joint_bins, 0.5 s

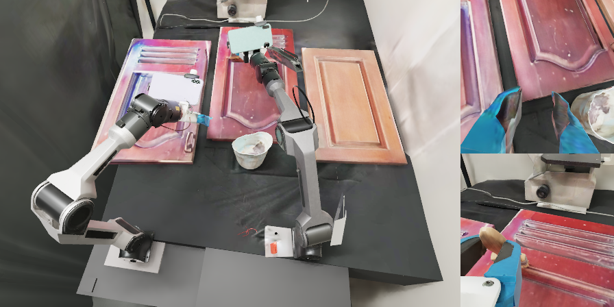R joints 18 140 -125 3 9 133, 749 -83 156, 92 20 -33, 21 -98 1, 25. L joints -27 82 -72 5 47 118, 375 53 169, 54 -34 -77, -31 -93 19, 29. Camera -160 -35 883, 48 0 -88, -1 -100 -1

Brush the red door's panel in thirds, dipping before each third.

127 111 153 126 127 129 0 128 128 128 128 128 128 57
